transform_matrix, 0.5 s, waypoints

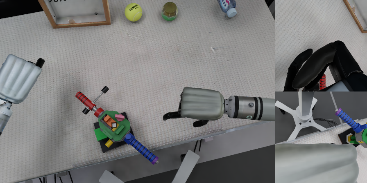R 256 -93 116, -33 40 -85, 32 90 30, 87, tips -22 76 129, -32 151 136, -29 87 77, -41 86 60, -60 81 54. L 469 286 180, 41 -16 -90, 57 -73 39, 34, tips 18 93 114, 42 120 139, 36 84 80, 49 85 63, 64 81 53. Camera 154 62 770, 31 -8 -95, -22 -98 0
right matrix: -0.888 0.319 -0.331 0.256 0.174 0.899 0.402 -0.093 0.425 0.299 -0.854 0.116; gripper: 0.087; thumb: -0.022 0.076 0.129; index: -0.032 0.151 0.136; middle: -0.029 0.087 0.077; ring: -0.041 0.086 0.060; little: -0.060 0.081 0.054
left matrix: 0.713 0.567 0.412 0.469 0.669 -0.727 -0.158 0.286 0.210 0.388 -0.898 0.180; gripper: 0.034; thumb: 0.018 0.093 0.114; index: 0.042 0.120 0.139; middle: 0.036 0.084 0.080; ring: 0.049 0.085 0.063; little: 0.064 0.081 0.053

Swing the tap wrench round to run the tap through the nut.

right matrix: -0.940 -0.053 -0.336 0.228 -0.143 0.957 0.251 -0.059 0.309 0.284 -0.908 0.111; gripper: 0.099; thumb: -0.023 0.074 0.130; index: -0.031 0.153 0.135
left gripper: 0.042
